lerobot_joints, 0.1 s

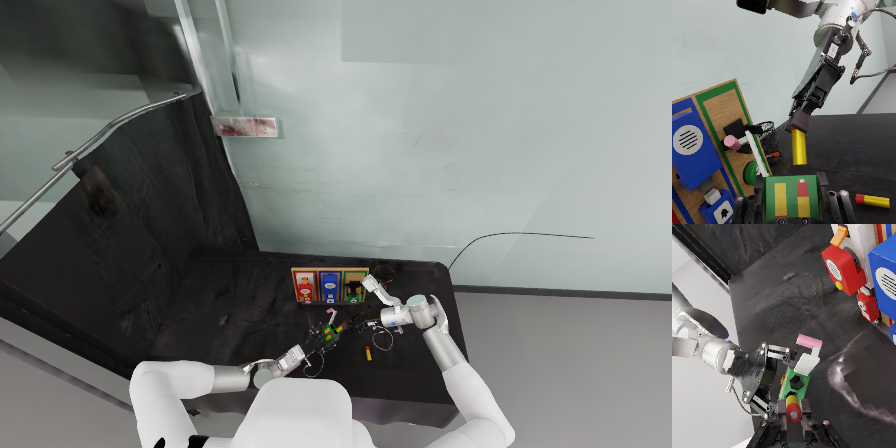R joints 39 47 -39 -93 46 48 58, 415 -74 196, 1 86 -50, 85 -27 -45, 13. L joints -54 44 109 -98 -29 -30 33, 402 -20 149, 64 -76 5, -73 -63 -26, 52. Camera -41 -64 1186, 67 5 -74, 8 -100 1
{"right_j1.pos": 38.6, "right_j2.pos": 47.0, "right_j3.pos": -38.8, "right_j4.pos": -92.8, "right_j5.pos": 45.8, "right_j6.pos": 48.3, "right_j7.pos": 57.9, "right_grip.pos": 19, "left_j1.pos": -54.0, "left_j2.pos": 43.7, "left_j3.pos": 109.2, "left_j4.pos": -98.4, "left_j5.pos": -29.3, "left_j6.pos": -30.1, "left_j7.pos": 33.5, "left_grip.pos": 74}

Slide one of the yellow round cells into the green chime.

{"right_j1.pos": 39.1, "right_j2.pos": 46.1, "right_j3.pos": -40.0, "right_j4.pos": -92.1, "right_j5.pos": 44.9, "right_j6.pos": 48.2, "right_j7.pos": 58.1, "right_grip.pos": 0, "left_j1.pos": -54.0, "left_j2.pos": 43.7, "left_j3.pos": 109.2, "left_j4.pos": -98.4, "left_j5.pos": -29.3, "left_j6.pos": -30.1, "left_j7.pos": 33.4, "left_grip.pos": 51}
